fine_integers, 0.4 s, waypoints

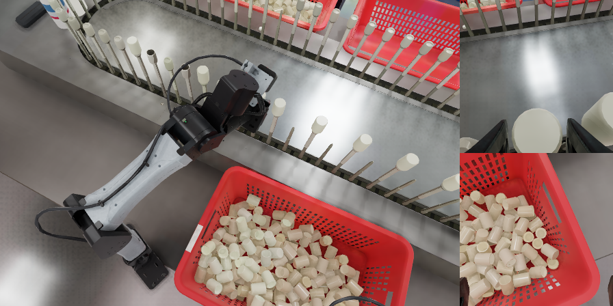R 274 -279 307, 50 1 -87, -1 -100 -2, 98. L 469 242 349, 82 13 -56, 15 -99 -1, 43. Camera 157 14 937, 27 27 -92, 72 -69 0
27351,-27927,30735,-30186,283,-8056,9820,46926,24174,34854,-26936,-2019,-14370,4250

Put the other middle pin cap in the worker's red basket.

27363,-27926,30753,-30183,285,-8070,9820,47073,24186,35059,-27021,-1943,-14333,1600
